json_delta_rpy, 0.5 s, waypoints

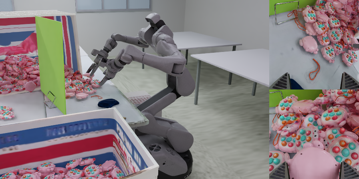R 412 -411 117, 66 21 -72, 18 -98 -12, 87. L 405 57 212, 24 -75 -61, -50 -64 59, 87. Base. Camera 792 1739 760, -32 -88 -34, -94 35 0

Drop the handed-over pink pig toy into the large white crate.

{"right": {"position": {"x": 6.4, "y": 105.6, "z": 38.5}, "rotation": {"roll": 2.4, "pitch": -11.0, "yaw": 11.6}, "grip": 0.38}, "left": {"position": {"x": 1.7, "y": 0.9, "z": 2.0}, "rotation": {"roll": 0.3, "pitch": -0.5, "yaw": 0.3}, "grip": 0.74}}
